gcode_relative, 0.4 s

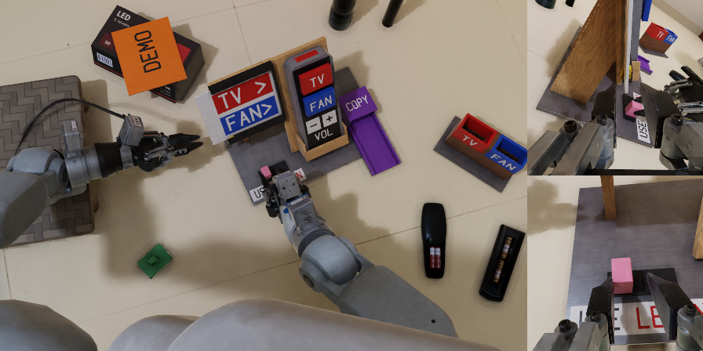R 395 86 31, 62 46 -64, 60 -80 0, 30. L 404 239 137, 47 -85 -24, -69 -52 50, 20. Camera 101 41 1190, 24 5 -97, 20 -98 0

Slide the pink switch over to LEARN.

T1 G91 G1 X16.5 Y-22.3 Z0.7
T2 G91 G1 X0.0 Y0.0 Z0.0 A0.0 B0.0 C0.0 S20.3
